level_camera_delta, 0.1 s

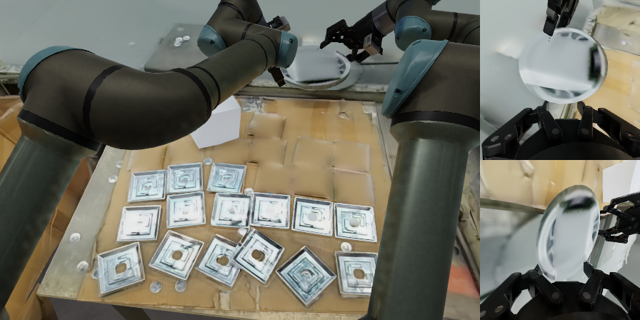R 266 610 921, -59 75 29, -78 -62 3, 88. L 99 635 848, 41 91 10, 26 -1 -97, 65. Camera 663, -2 77 64, 100 2 0

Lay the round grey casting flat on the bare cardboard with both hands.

R495494487500497501500 L505493484502498499501
